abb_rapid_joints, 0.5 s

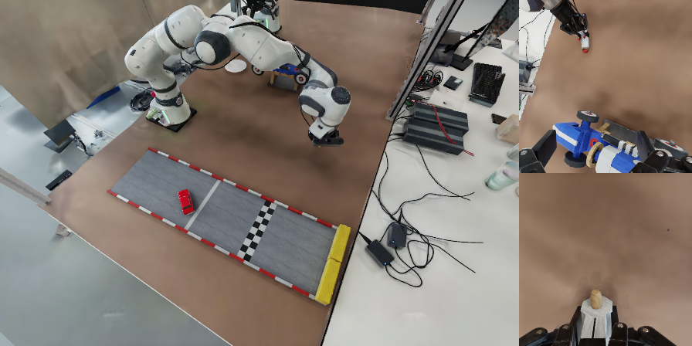R joints 12 59 -5 -66 22 119 62, 722 -346 22, -11 24 -96, -90 -44 0, 33. L joints -47 17 -31 -97 45 120 -24, 303 -115 360, 54 -12 -84, -81 -35 -47, 87. Camera 846 -1128 869, -28 48 -83, 87 49 -2
T_ROB_R: MoveAbsJ [12.2,59.1,-4.9,-66.0,21.7,119.4,62.0], vmax, fine, tool0;
T_ROB_R: g_MoveTo 32.6;
T_ROB_L: MoveAbsJ [-46.7,16.7,-31.2,-97.0,45.2,120.1,-23.7], vmax, fine, tool0;
T_ROB_L: g_MoveTo 87.5;

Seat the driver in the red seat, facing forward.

T_ROB_R: MoveAbsJ [11.2,50.0,-3.2,-74.4,23.5,118.1,59.8], vmax, fine, tool0;
T_ROB_R: g_MoveTo 0.0;
T_ROB_L: MoveAbsJ [-47.9,18.3,-31.1,-94.3,45.5,117.0,-23.8], vmax, fine, tool0;
T_ROB_L: g_MoveTo 87.8;
